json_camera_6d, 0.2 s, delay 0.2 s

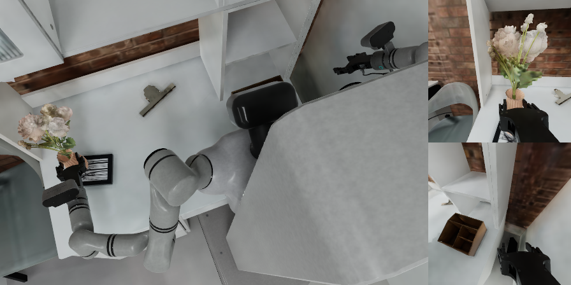R 438 -263 1143, -37 -13 92, 75 -62 21, 64. L -472 60 1114, -40 -68 61, 90 -40 14, 50. Camera 1203, 0 -34 -94
{"right": {"position": [0.438, -0.263, 1.143], "rotation": [-0.545, -0.771, -0.330, 0.752, -0.623, 0.214], "gripper": 0.064}, "left": {"position": [-0.472, 0.060, 1.114], "rotation": [-0.149, -0.612, -0.777, 0.905, -0.402, 0.143], "gripper": 0.050}}

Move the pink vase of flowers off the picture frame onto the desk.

{"right": {"position": [0.438, -0.263, 1.143], "rotation": [-0.545, -0.771, -0.330, 0.752, -0.623, 0.214], "gripper": 0.064}, "left": {"position": [-0.475, 0.055, 1.114], "rotation": [-0.147, -0.611, -0.778, 0.905, -0.400, 0.143], "gripper": 0.009}}
